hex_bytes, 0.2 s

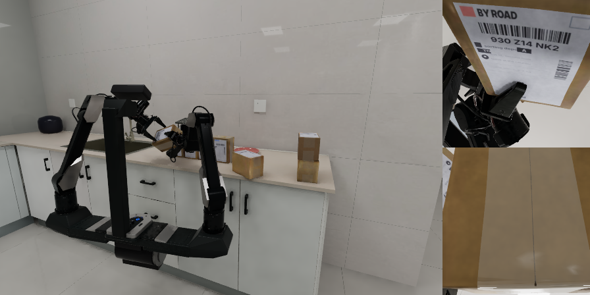R -280 223 1206, -67 1 74, -55 -67 -50, 78. L -346 193 1214, 74 66 13, 33 -53 78, 105. Camera 371, 0 22 97, 100 0 0

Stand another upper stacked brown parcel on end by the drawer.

8038088038008008006B07FE7C28178098017FA000
